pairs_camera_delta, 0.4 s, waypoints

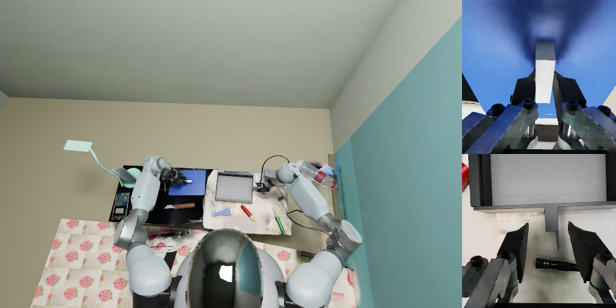R 153 195 1351, -40 36 84, 13 -89 44, 36. L -267 167 1407, 41 39 82, 0 -91 42, 14. Camera 1376, -1 -43 -90

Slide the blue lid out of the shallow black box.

R: position x=+20 y=+9 z=-47 rotation rx=-1.9 ry=+8.6 rz=+21.3 grip=+2 | L: position x=-3 y=+10 z=+18 rotation rx=-0.2 ry=-0.2 rz=-0.1 grip=+18
